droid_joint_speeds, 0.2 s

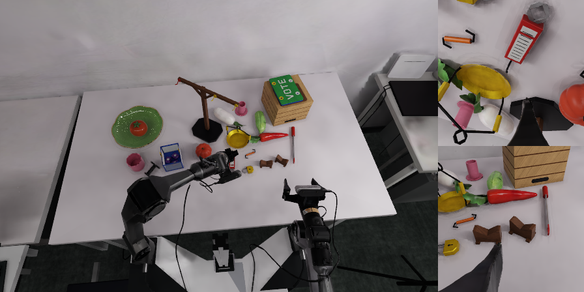R joints -6 0 0 4 25 -2, 171 -308 132, 93 -5 -36, -7 -100 -3, 99. L joints -54 108 -77 34 43 87, 320 -23 98, 52 -10 -85, -20 95 -24, 47. Camera -148 1 1034, 49 -1 -87, -7 -100 -3

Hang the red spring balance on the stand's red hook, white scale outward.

[0.00, 0.00, 0.00, 0.00, 0.00, 0.00, 0.00, -0.12, 0.24, -0.16, 0.05, 0.01, 0.38, 0.53]
